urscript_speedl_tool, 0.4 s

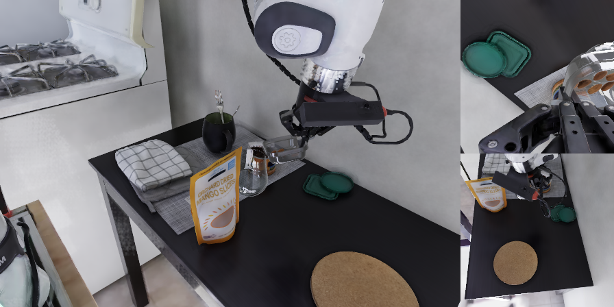R 163 331 578, -3 95 32, -100 0 -8, 3. Camera 509, 1 53 85, 100 -1 0

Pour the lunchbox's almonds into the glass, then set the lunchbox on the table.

speedl(in_tool([-0.020, 0.007, -0.007, 0.20, 0.19, -0.13]), a=5)
rq_move(255)
